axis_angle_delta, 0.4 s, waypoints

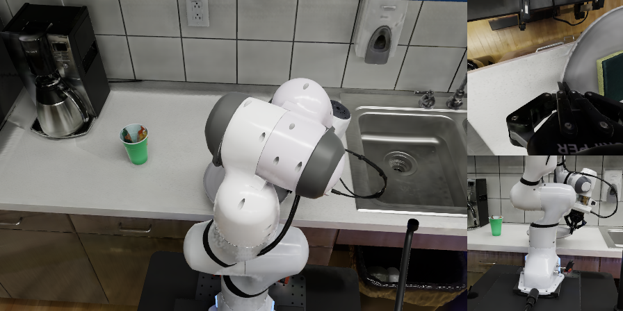R 347 -107 80, 6 23 -97, 18 95 24, 4. Camera -498 -28 1121, 68 7 -73, 10 -100 0

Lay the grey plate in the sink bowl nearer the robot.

position: 4.4 -12.5 0.4; rotation: 0.03 0.03 -1.00 26.7; gripper: 0.0
